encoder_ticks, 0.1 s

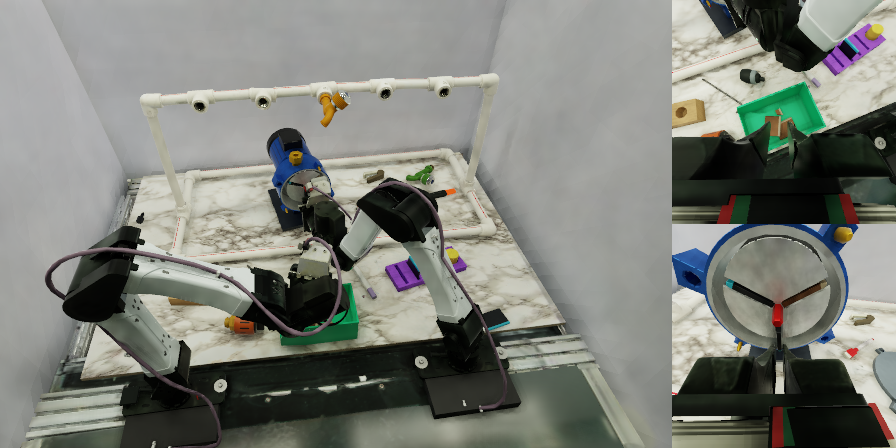R joints 41 127 56 70 29 -1, 456 -12 100, 98 21 -1, 21 -98 2, 6. L joints -91 82 50 -27 -54 -53, 123 -3 137, 81 -31 -50, -36 -93 1, 26. Camera -425 22 886, 71 -9 -70, -12 -99 0
2515,3488,2690,2840,2381,2039,6,1018,2977,2617,1740,1437,1446,26

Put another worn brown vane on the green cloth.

2506,3503,2712,2831,2367,2038,0,1018,2977,2617,1740,1437,1446,27
